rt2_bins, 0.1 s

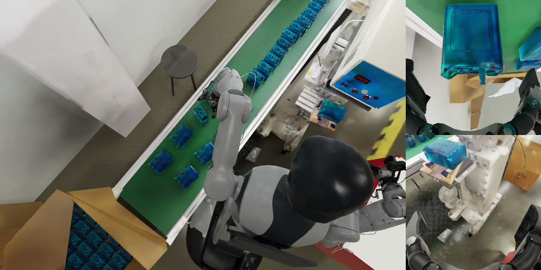R 360 -452 239, 89 36 -28, 38 -93 1, 121. L 379 413 123, -42 31 -85, -61 -79 1, 120. Camera -46 295 1290, 23 8 -97, 31 -95 0

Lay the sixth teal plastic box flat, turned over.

0 128 128 128 128 128 128 0 128 128 128 128 128 128 0
